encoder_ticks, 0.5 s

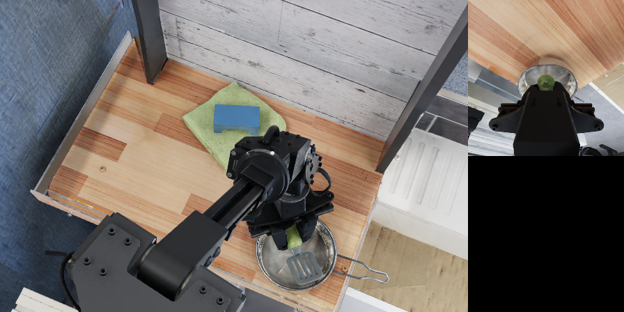R joints -6 14 29 -13 57 -43, 254 -62 58, -21 -21 -95, 71 -71 0, 19. Camera 65 -77 770, 32 16 -93, 44 -90 0
1976,2203,2381,1906,2695,1553,19

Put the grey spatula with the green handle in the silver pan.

1964,2247,2380,1887,2666,1575,0
